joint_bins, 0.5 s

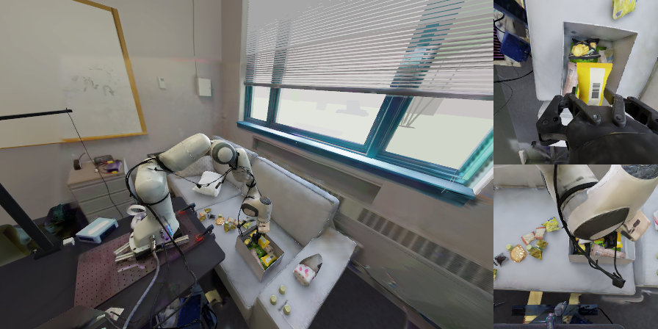R joints -13 59 -14 -108 43 164 26, 473 -293 183, 1 0 -100, 100 3 1, 66. Camera -73 -677 1075, 62 64 -45, 74 -67 6

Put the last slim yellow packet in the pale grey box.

117 170 131 172 128 127 134 203
